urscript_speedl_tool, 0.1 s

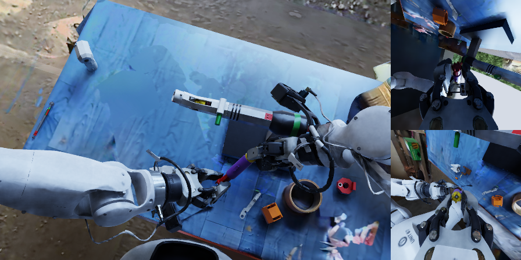R 122 627 146, -67 74 7, 74 67 2, 22. L 57 696 101, 86 48 15, -33 32 89, 23. Camera 857, 0 95 31, 100 0 0

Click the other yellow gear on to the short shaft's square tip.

speedl(in_tool([0.005, -0.002, -0.002, 0.00, 0.00, 0.00]), a=5) # right
rq_move(255) # right
speedl(in_tool([0.007, 0.005, -0.003, 0.00, 0.00, 0.00]), a=5) # left
rq_move(255) # left
